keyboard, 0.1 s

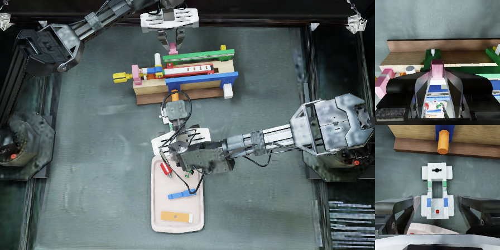R -15 921 214, -10 86 50, 98 0 20, 56. L -32 858 452, 6 97 -22, 99 -4 11, 15. Camera 993, 1 97 25, 100 -1 0

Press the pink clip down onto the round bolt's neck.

L> x15
